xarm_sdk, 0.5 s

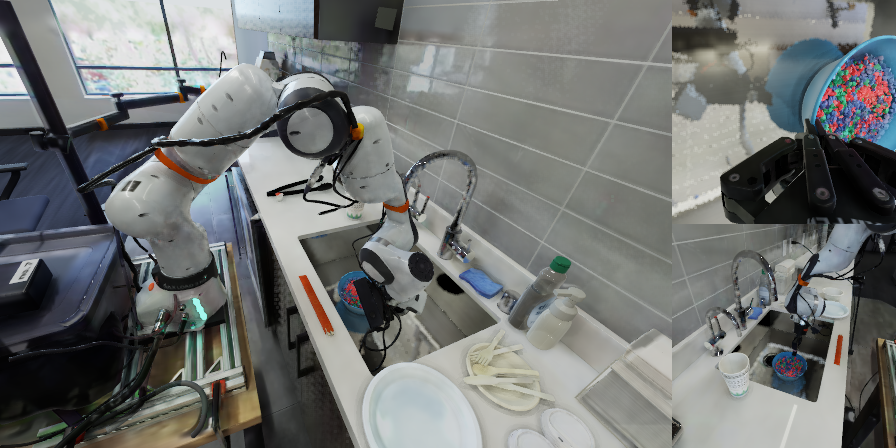R 498 -85 61, 1 42 -91, 0 91 42, 4. Camera 110 -593 801, 34 75 -56, 93 -38 6
arm.set_servo_cartesian([498.0, -84.6, 61.1, 155.0, 0.4, 179.7])
arm.set_gripper_position(37)

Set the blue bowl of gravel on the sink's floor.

arm.set_servo_cartesian([492.3, -83.7, 60.9, 155.3, 0.0, 180.0])
arm.set_gripper_position(0)
